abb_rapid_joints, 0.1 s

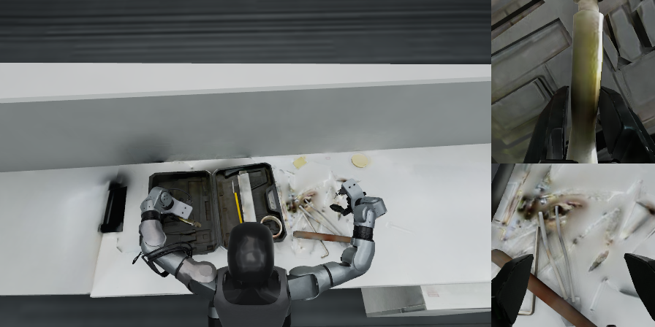R joints -47 -75 1 23 9 52 84, 311 -334 166, 46 30 -84, 50 -87 -4, 82. L joints -84 79 -89 42 -26 -39 -82, 265 279 77, -10 -26 -96, -93 37 0, 24. Camera -117 32 1144, 51 0 -86, 2 -100 2
T_ROB_R: MoveAbsJ [-46.8,-75.1,1.2,23.4,8.9,51.6,83.7], vmax, fine, tool0;
T_ROB_R: g_MoveTo 81.8;
T_ROB_L: MoveAbsJ [-83.6,78.6,-88.9,42.3,-26.1,-39.1,-81.6], vmax, fine, tool0;
T_ROB_L: g_MoveTo 24.4;

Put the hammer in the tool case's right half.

T_ROB_L: MoveAbsJ [-89.8,80.9,-88.7,26.4,-27.7,-16.0,-80.9], vmax, fine, tool0;
T_ROB_L: g_MoveTo 0.0;
